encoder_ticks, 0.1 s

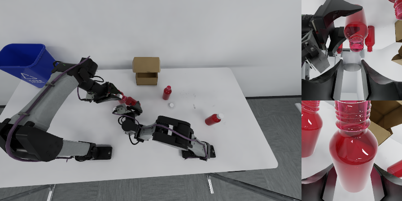R joints 74 132 65 68 70 -30, 287 87 97, 100 6 0, 5 -87 49, 57. L joints -8 90 82 -78 29 -103, 275 156 217, 0 -49 -87, 100 6 -3, 31. Camera -1 1 728, 44 -3 -90, -1 -100 3
2891,3551,2782,2825,2850,1706,57,1957,3068,2979,1165,2382,874,31

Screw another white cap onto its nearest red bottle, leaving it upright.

2891,3551,2782,2826,2850,1706,52,1954,3076,2984,1167,2375,874,26
